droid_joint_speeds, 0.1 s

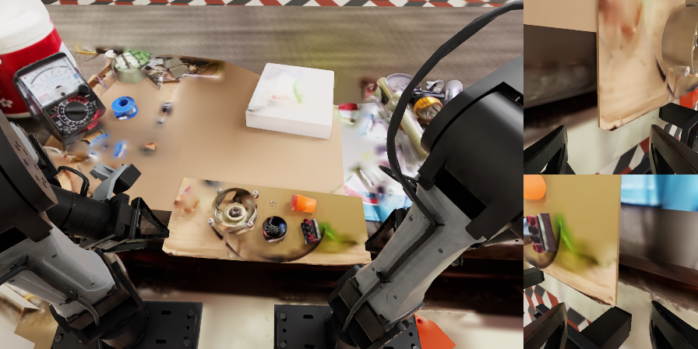R joints -59 97 44 -69 -25 -66, 125 -231 33, 10 63 -77, 3 -77 -63, 60. L joints 40 82 30 -60 34 45, 138 151 32, 12 -63 -76, -3 -77 64, 59. Camera -134 -47 580, 59 3 -81, 3 -100 -1

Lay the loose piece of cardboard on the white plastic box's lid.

[0.01, 0.14, -0.11, 0.20, -0.04, 0.06, 0.45, -0.05, 0.05, -0.11, 0.28, 0.00, -0.12, 0.45]
